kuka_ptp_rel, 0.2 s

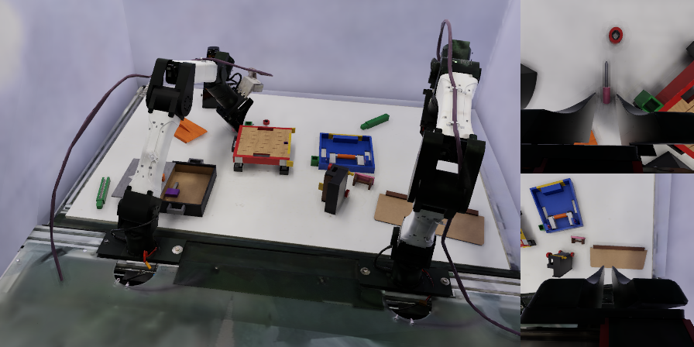R joints -11 64 72 -62 -2 -1, 248 -349 225, 57 -8 -82, -15 -99 -1, 14. L joints -9 139 115 -39 22 35, 537 175 21, 36 -42 -83, -76 -65 0, 38. Camera -714 -79 863, 77 11 -63, 14 -99 0

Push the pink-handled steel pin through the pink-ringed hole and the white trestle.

R: GRIP(14.3)
L: PTP_REL {A1 0.02, A2 -0.17, A3 -0.24, A4 0.13, A5 0.00, A6 -0.01}
L: GRIP(37.8)
